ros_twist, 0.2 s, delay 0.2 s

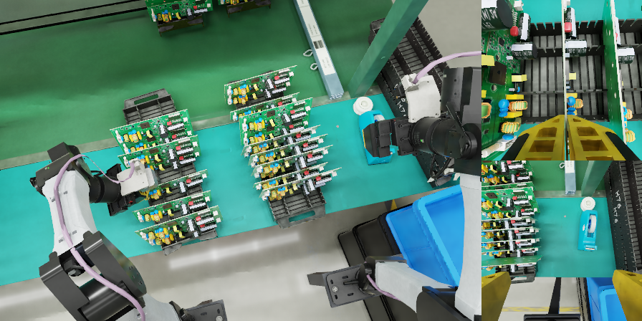R 268 -278 309, 48 0 -88, 0 -100 0, 94. L 329 253 86, 5 -57 -82, -100 -10 0, 2. Camera 80 71 939, 30 -7 -95, -23 -97 0

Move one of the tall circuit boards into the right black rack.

right_twist: {linear: {x: 0.000, y: 0.000, z: 0.000}, angular: {x: 0.00, y: 0.00, z: 0.00}}
right_gripper: {position: 0.094}
left_twist: {linear: {x: 0.001, y: 0.001, z: 0.014}, angular: {x: 0.00, y: -0.03, z: 0.00}}
left_gripper: {position: 0.018}
